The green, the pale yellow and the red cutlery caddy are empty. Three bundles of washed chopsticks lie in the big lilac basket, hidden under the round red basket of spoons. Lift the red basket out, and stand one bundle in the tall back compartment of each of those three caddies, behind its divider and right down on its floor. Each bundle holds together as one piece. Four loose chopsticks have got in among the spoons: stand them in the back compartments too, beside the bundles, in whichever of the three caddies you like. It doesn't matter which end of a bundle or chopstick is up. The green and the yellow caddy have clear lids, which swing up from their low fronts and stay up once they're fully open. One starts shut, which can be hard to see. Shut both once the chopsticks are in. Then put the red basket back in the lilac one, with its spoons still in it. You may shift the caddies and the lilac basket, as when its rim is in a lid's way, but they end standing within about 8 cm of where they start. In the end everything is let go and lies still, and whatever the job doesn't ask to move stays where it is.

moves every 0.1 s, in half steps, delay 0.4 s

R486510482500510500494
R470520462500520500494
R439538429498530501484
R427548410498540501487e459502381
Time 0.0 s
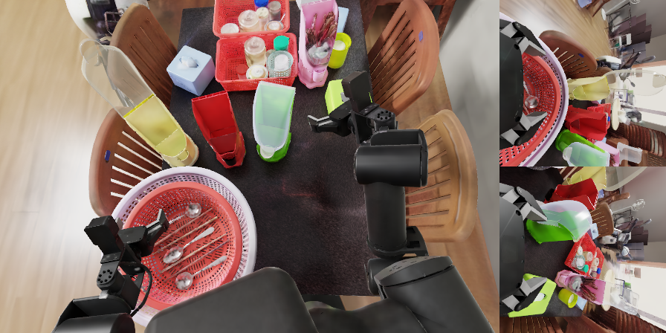C570 R532670349451555568582501558107e560670238 L414672280486556582598499517107e435668165

R414552398497540503480
R422556390498548500486e526480379
R410568387496554499481e532478395
R403580383494558501487e516478411
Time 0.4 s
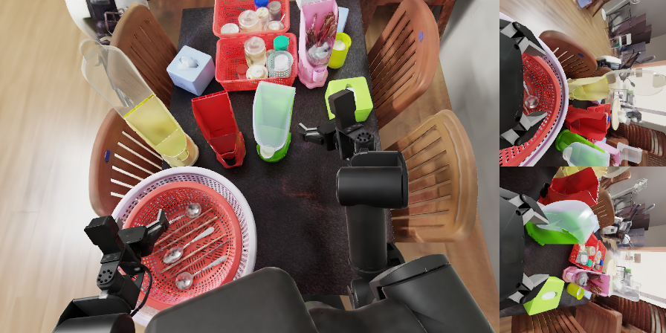C570 R526675341465555576591500541096e553672228 L414672280486556582598499517107e435668165

R401594400491560502485e500488449
R399602416489558503490e484498490
R404604456489550503489
R410596498494538501492
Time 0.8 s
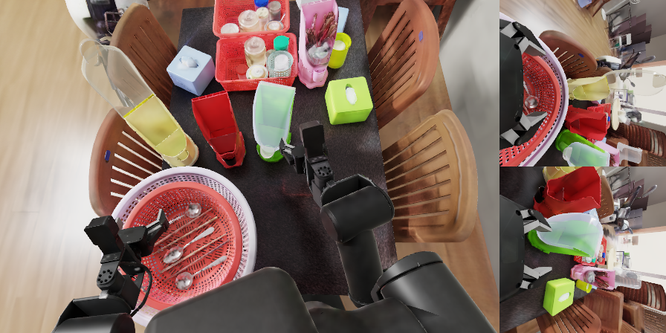C570 R513682329487552584599498516070e553670214 L414672280486556582598499517107e435668165

R434562525498522500493e467514585
R458536529500514500500e480508573
R479514518502506499500
R490502506
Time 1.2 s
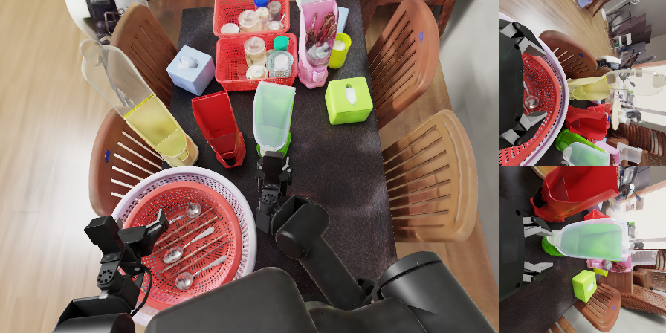C570 R499698321514556582599500483058e551670214 L414672280486556582598499517107e435668165

hold
hold
hold
R503506511500498500500
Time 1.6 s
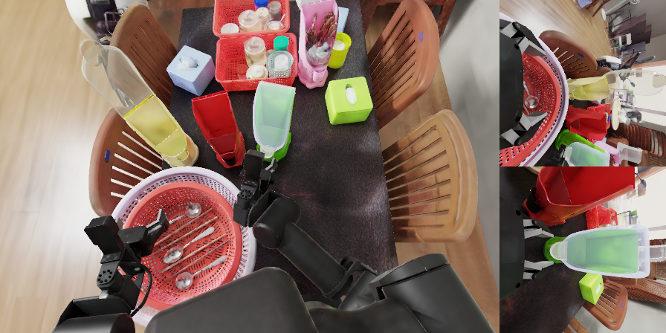C570 R492705325521556580597500474053e546672225 L414672280486556582598499517107e435668165

R509516521
R515526532498498500500
R517530541498496501500e530498555
R516528545e532498563
R515524547
R502500527505500497500
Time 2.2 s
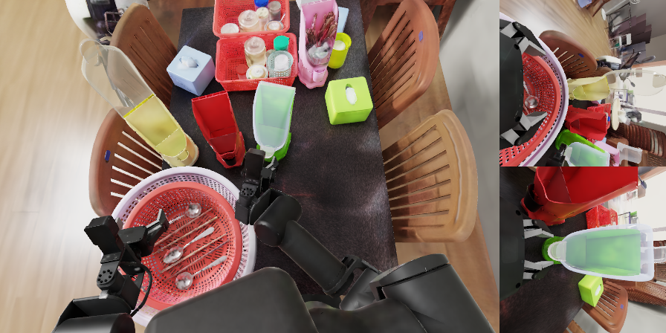C570 R493708328520557580597500476053e548672229 L414672280486556582598499517107e435668165

R501476511509500496500
R496464491513500497500e527496517
R492464473515500498500e530496512
R484460465515498498500
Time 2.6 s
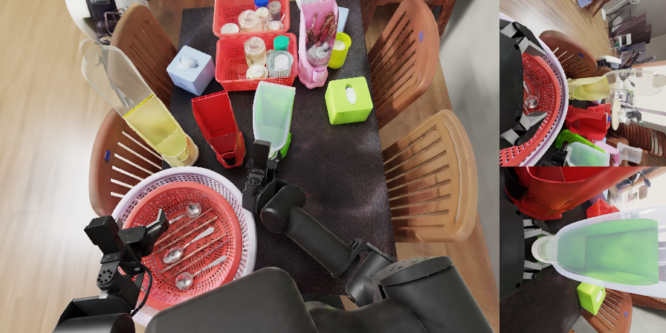C570 R496712336519556580597499477053e552671236 L414672280486556582598499517107e435668165

R483454459515498498500
R488462464513498499500
R491470471509498498500
R496484484
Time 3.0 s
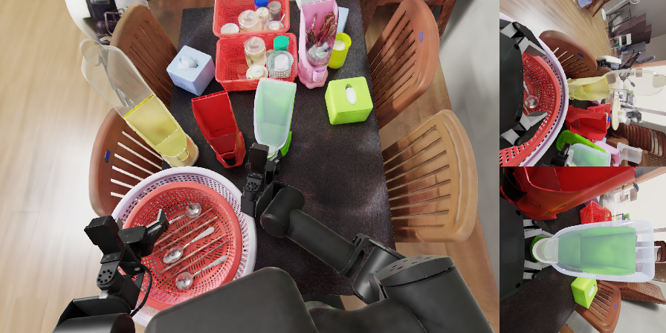C570 R495706333521548585597499476053e555671238 L414672280486556582598499517107e435668165

R498496493
hold
hold
hold
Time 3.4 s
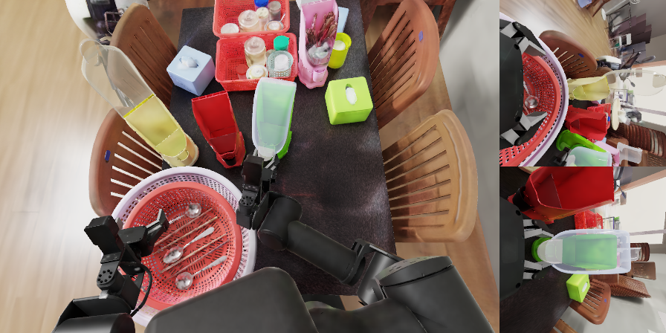C570 R493698326521541589597500477053e556671235 L414672280486556582598499517107e435668165

hold
R499486494504500499500
R499472487509500498500
R497448479513500499500
R496428474515500498500
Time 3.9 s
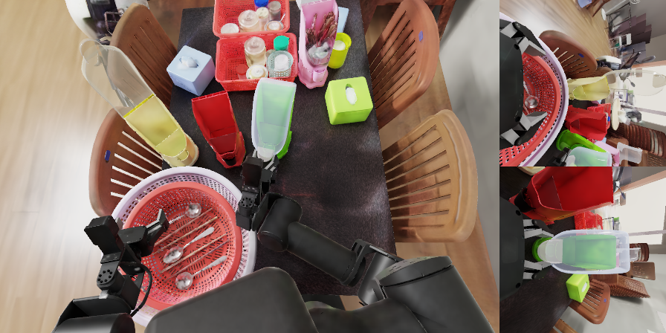C570 R493698326521541589597500477053e556671235 L414672280486556582598499517107e435668165

R497414481513500497500e496502476
R497410487511500499500e488502474
R500410498505500503500
R504410509
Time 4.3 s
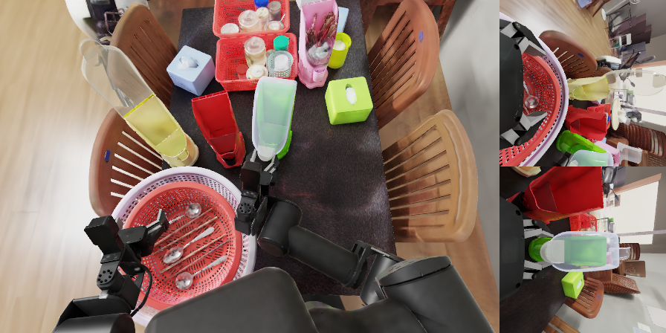C570 R493688323522532592597499476053e557671233 L414672280486556582598499517107e435668165

R506404524e466502506
R507404531e452502509
R512408536
R512410542
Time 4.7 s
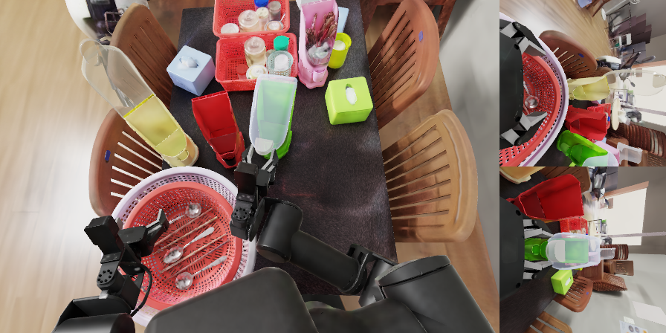C570 R493672321522528593597499477053e555671231 L414672280486556582598499517107e435668165

R512426536
R507442529
R504470516e473498508
R502486507e484500498
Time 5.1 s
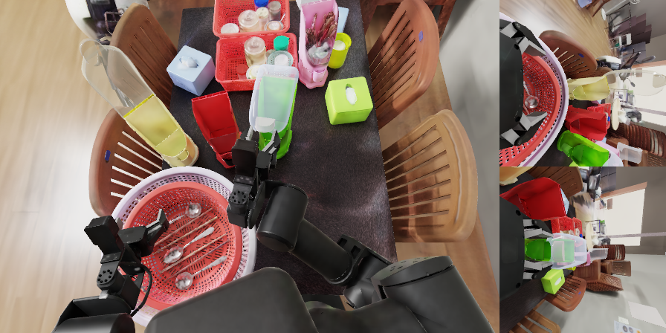C570 R494653328522528593597499478053e547671235 L414672280486556582598499517107e435668165

hold
hold
hold
R500490502
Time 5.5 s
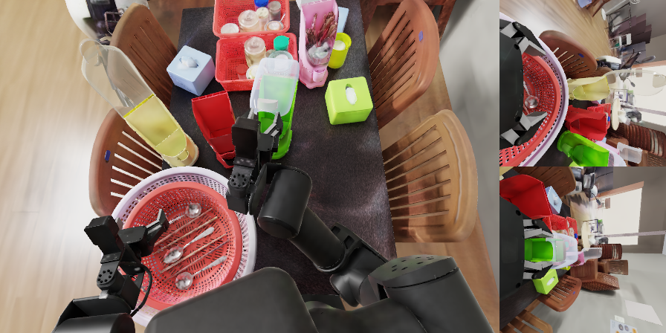C570 R495645331522527594597500477053e542671240 L414672280486556582598499517107e435668165

R500480500
R504458509
R506444518
R513436532
R515436541
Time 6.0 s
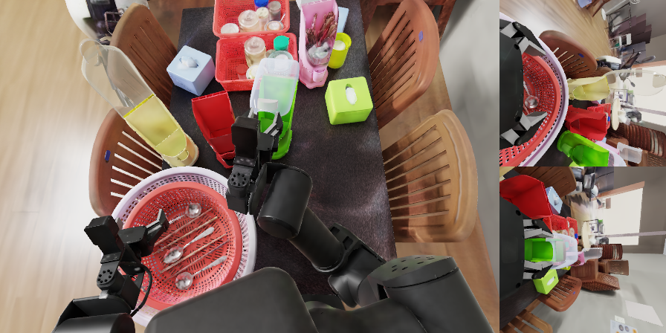C570 R495644331522528593597500477053e541670241 L414672280486556582598499517107e435668165

R518442552
R519448558
R523456565
R522460571
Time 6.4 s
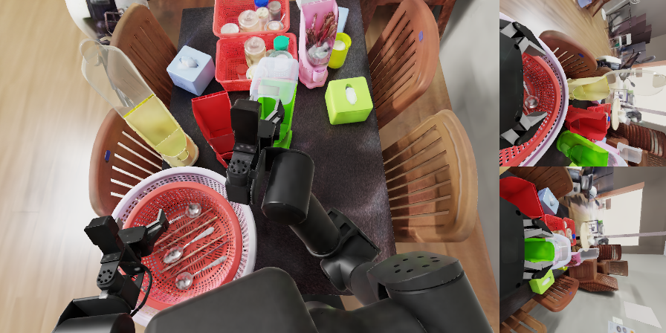C570 R497633336521528594598500478053e537668250 L414672280486556582598499517107e435668165

R523470576
R524478578
R520488562
R515490547
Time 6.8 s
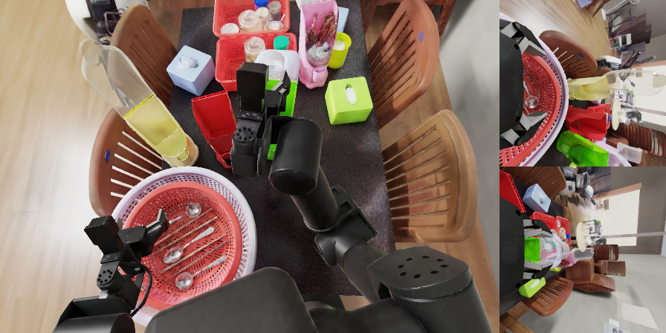C570 R500625349521528594598500478053e535663261 L414672280486556582598499517107e435668165

R506494524
R504496509
hold
hold
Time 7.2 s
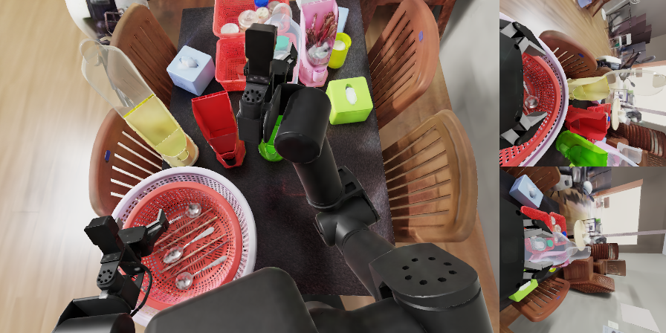C570 R504622361522528594597500477053e536659269 L414672280486556582598499517107e435668165

hold
hold
hold
R523498489 L488502497490506498494
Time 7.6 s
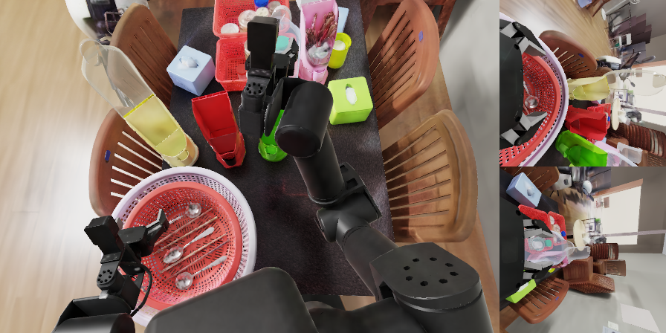C570 R504622362522528594597500477053e537658270 L414672280486556582598499517107e434668167

R546498480 L479504493483510496494
R582496467 L450494492476516496482
R560500476 L464496497480510497485e336456523
R573498471 L442500486466516496490e287416530
R586498476496494499500 L423494477452522492485e262380545
R608494487496494499500 L404490470443528490487e253338550
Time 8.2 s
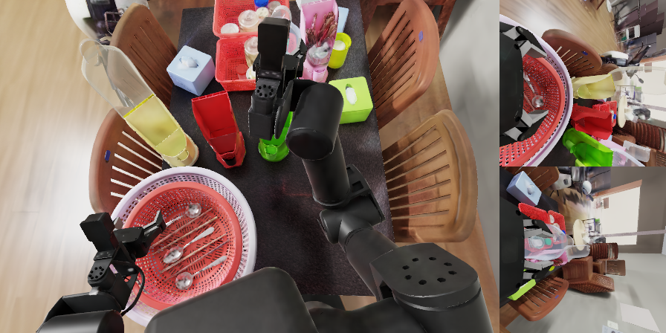C570 R512621359521528594598500479053e539660269 L413673279494563577599497510098e425668172

R602494519494486501500e574486524 L389486466435530488478e265306560
R592496543490478500500e601468541 L381484467433528490485e298286566
R593494574486472499500 L387490474440522493480e360296567
R580492592484464500500 L418506482451520498486
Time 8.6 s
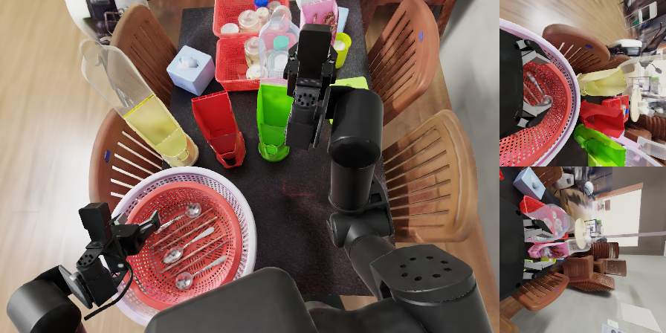C570 R528620355517529594598499482053e547660268 L410677278505576565600495498077e400654178

R567492578487474501500e629426530 L460528486456524495486
R554492558492482498500e613432509 L474538487454526495492
R522504528495490497500 L486542490460522496500e492434584
R511508507 L490544489464518497500e501454581
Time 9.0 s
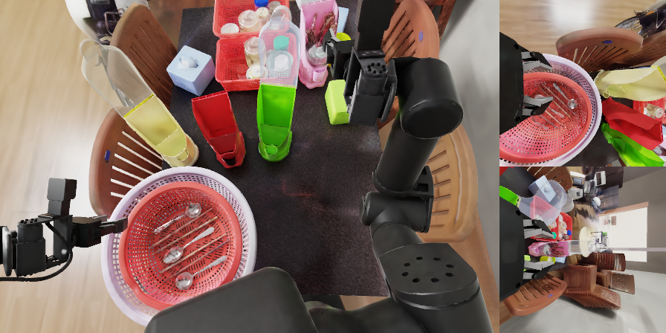C570 R543620368493539592600500508053e566653275 L393676272522594527597482483052e371624190

R496506499e522490493 L491528494477512501500e502474552
R498504500e522490493 L494508499493504502500
R502508499
R498506500
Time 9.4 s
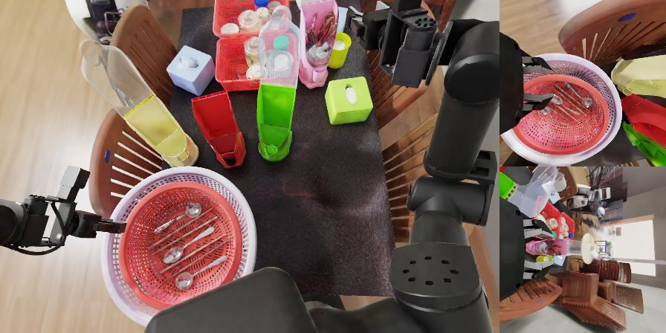C570 R550619375487542590599500515053e582643277 L391684270529596499593472475045e368613201

hold
hold
hold
hold
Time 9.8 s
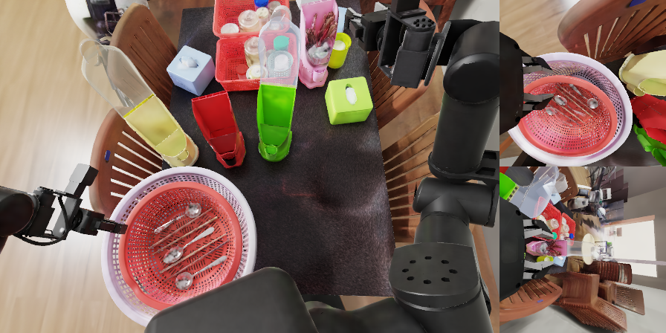C570 R549619375487542590599500515053e584642277 L391685270528596496592472474045e368610206

hold
hold
L498504501498500493500
L497506503495500486500
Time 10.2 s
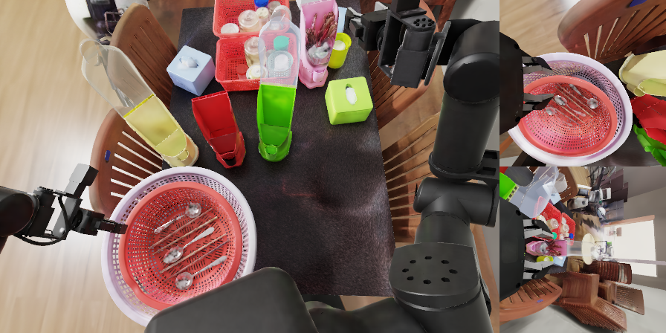C570 R549619375487542590599500515053e584642277 L390685270528596496592472474045e368610206

L492512506493500480500
L494516509490502473500
L493522504489500477500
L497526503491500479500
L511536499495500486500e506502518
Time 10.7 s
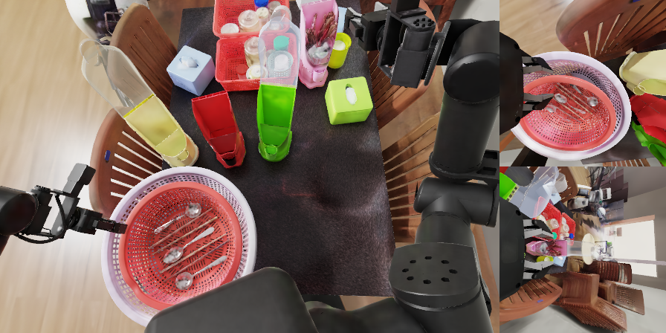C570 R549619375487542590599500515053e584642277 L390686271538592494589462475045e369610208

L520546495e503508511
L527550492
L533552492
L529542491
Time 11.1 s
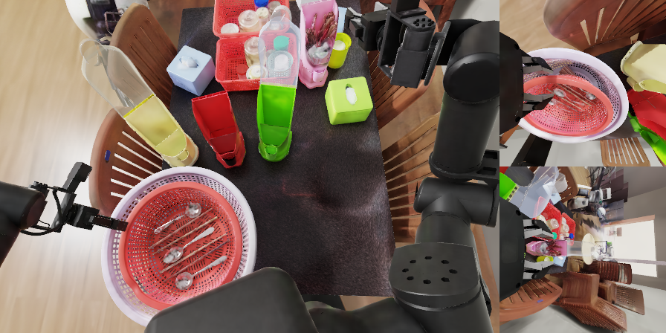C570 R549619375487542590599500515053e584642277 L391691272552585489582447477045e370611211

L520530493
L504516499500500500482
L493506502500500500482
L493502504500500500462
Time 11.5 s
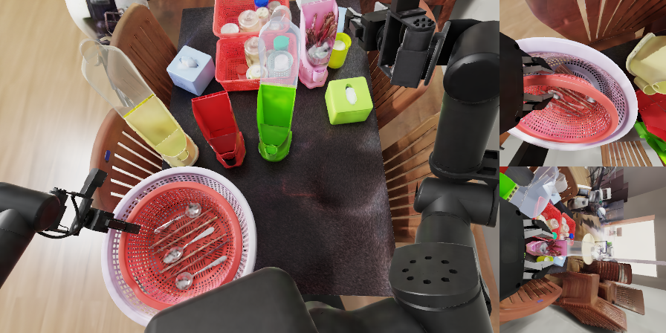C570 R549619375487542590599500515053e584642277 L396701271552585488582447477045e370613212

L498502501500502500471
L502500500500502500482
L504498501500500498482
L504498501500500498482
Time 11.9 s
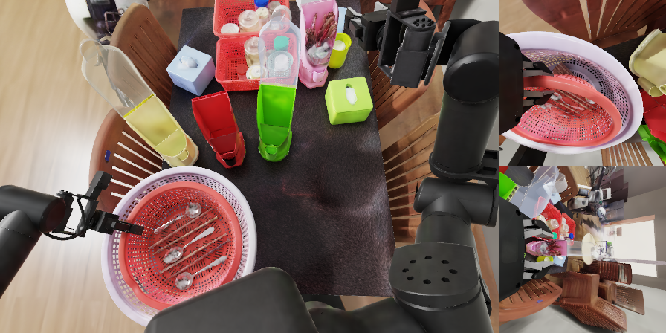C570 R549619375487542590599500515053e584642277 L395703271552585488582447478020e371615213

L504484501
L504470501499500498490
L503446503
L503432503499500498490
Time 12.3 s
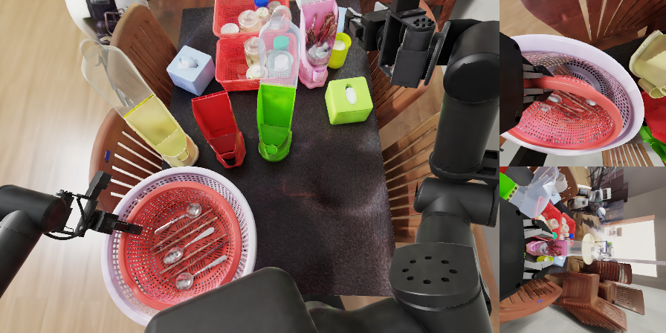C570 R549619375487542590599500515053e584642277 L395703271551585488582447477019e371614213

L503424505499500496490
L503426505
L501442504500500498490
L501454502e497470503
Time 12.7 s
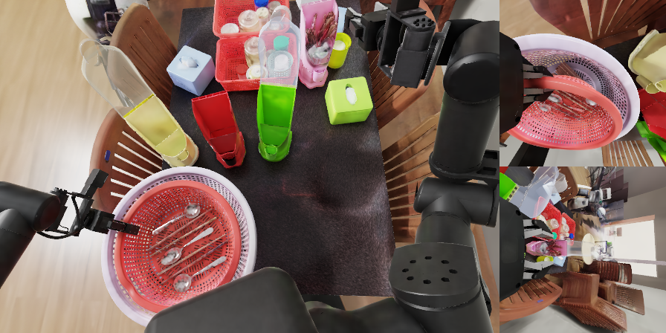C570 R549619375487542590599500515053e584642277 L395694270552584486581446478019e370612212

L501476502e499478504
L498492501
hold
hold
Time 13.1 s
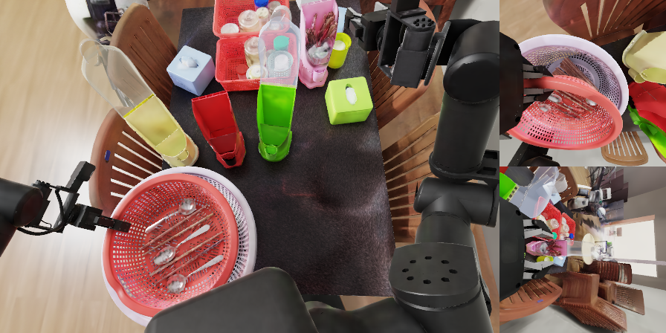C570 R549619375487542590599500515053e584642277 L396683270554583486580444479019e369607212

hold
L511478499498498500490
L522458495498494500490
L546438497502488500490
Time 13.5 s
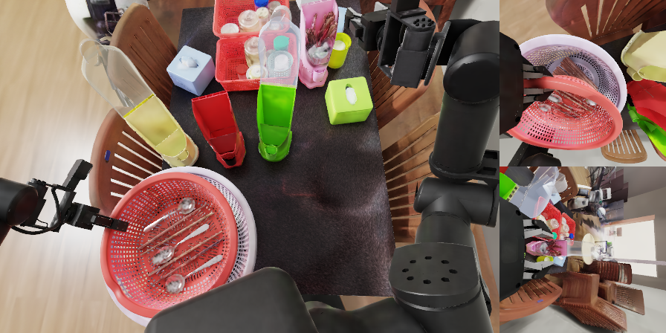C570 R549619375487542590599500515053e584642277 L396682271554583486580444479019e369605212

L561430494501484502490
L586448494500482500490
L598468493500478500490
L620482490500476500490e494480474
L633490487498474500490e495486472
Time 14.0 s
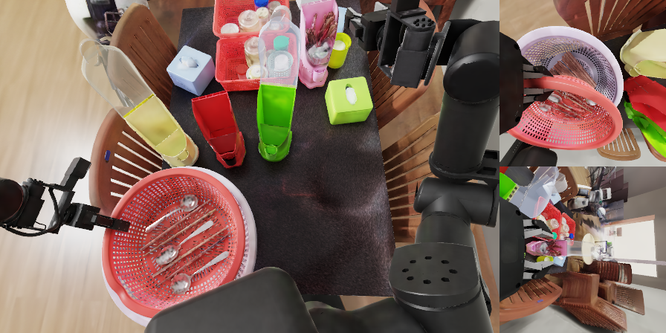C570 R549619375487542590599500515053e584642277 L405672269554583489582445485019e368603210

L634498482496476501490
L623502477496482499490
L616500481499484498490
L615500483499484498490
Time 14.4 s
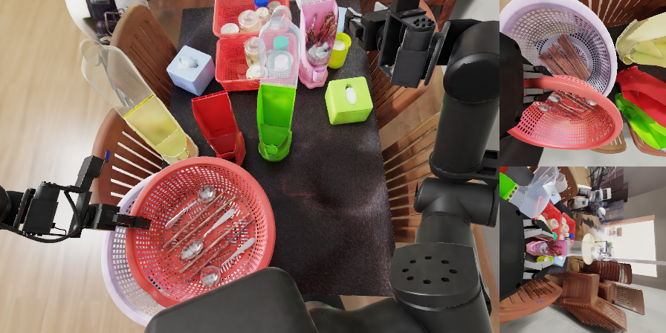C570 R549619375487542590599500515053e584642277 L425668270555584500584445497019e367600207

L618502482498484500490
L622500481498486500490
L622500481499486498490e516540553
L620500480499484498490e525552566
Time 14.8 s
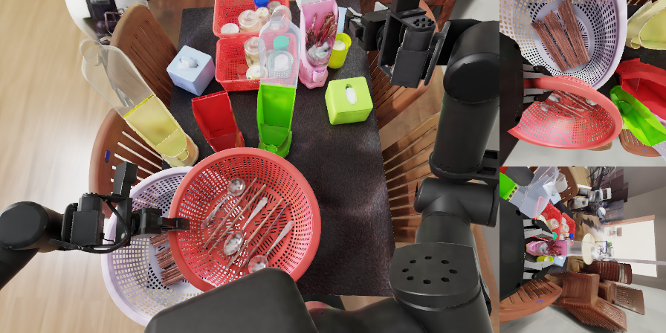C570 R549619375487542590599500515053e584642277 L449668268554584507583445510019e368601207

L622498481499484498490
L622496483500486498490
L617506484500488498490
L611516482499488498490e586588587
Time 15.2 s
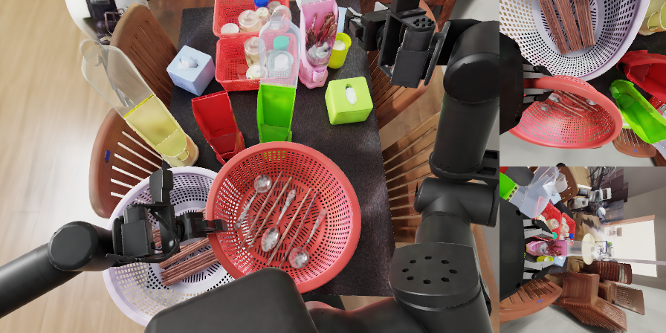C570 R549619375487542590599500515053e584642277 L472668267552584514581446523019e372607218

L599536481499488498490e591594566
L593548484499488496490
L573574489499492498490
L564590489498494500490
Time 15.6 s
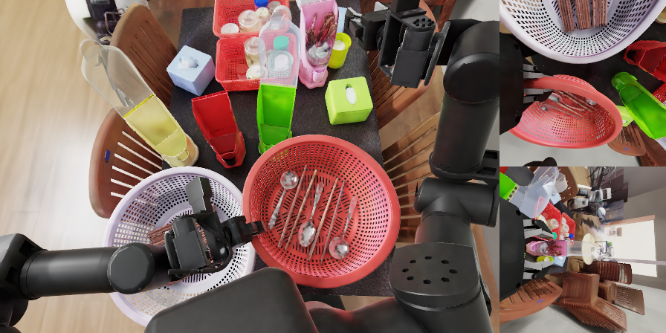C570 R549619375487542590599500515053e584642277 L494670265549585521578447532019e384619235

L551600492498492500490e560576490
L548602491500494500490e553578476
L531602493
L520598495
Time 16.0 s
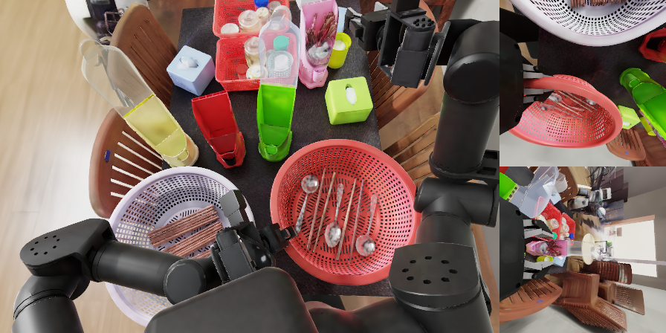C570 R549619375487542590599500515053e584642277 L510683264549584525574446539020e400634243

L509580498
L503566497e508534467
L504542499e503528470
L502528500
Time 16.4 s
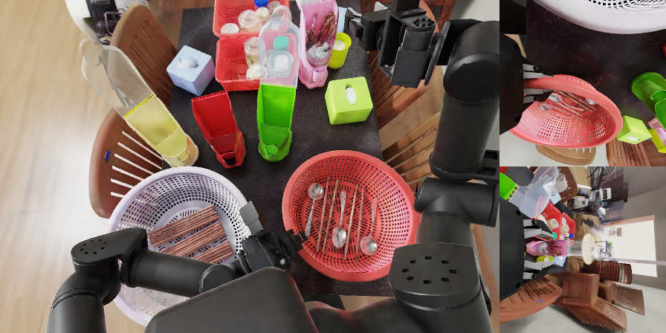C570 R549619375487542590599500515053e584642277 L516704263548584526573446541020e408646240

L501510502
L500504500
hold
hold
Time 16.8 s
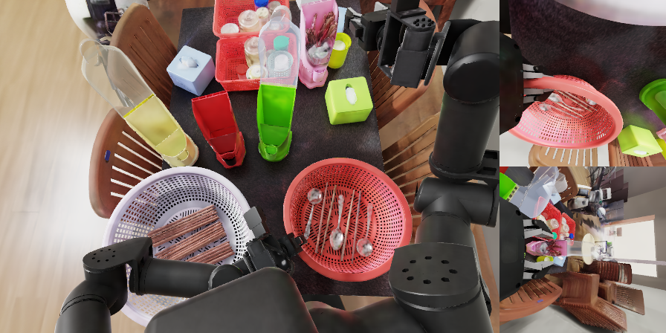C570 R549619375487542590599500515053e584642277 L517714263548584526573445540019e410650236

hold
L500506500500498500514
L500508500500498500514
L500506500500500500516
L500502498500500500508
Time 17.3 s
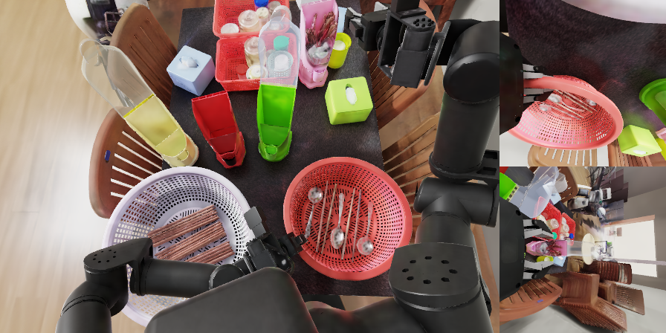C570 R549619375487542590599500515053e584642277 L517714263548584526573445540019e410651235

hold
hold
hold
hold
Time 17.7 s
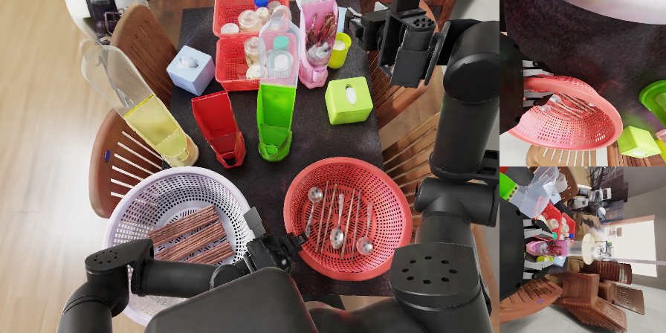C570 R549619375487542590599500515053e584642277 L517715263548584526573445541035e410651235

L491480494
L480464489
L465436483500500498505
L454418478500500498505
L461396482502502499505e451478480
L470382488e463480485
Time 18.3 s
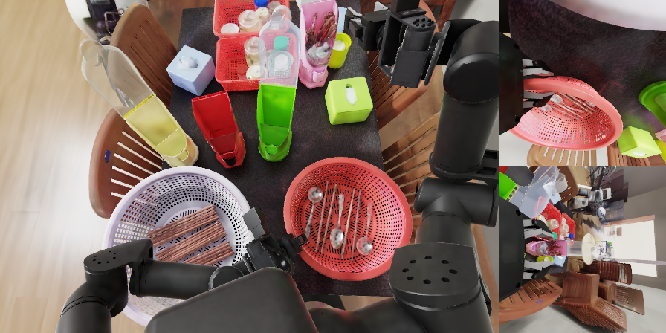C570 R549619375487542590599500515053e584642277 L515712262548584526573446541036e407650234

L466398504503514503505
L454424518506528508500
L435450538513538514507
L426468542515546516506
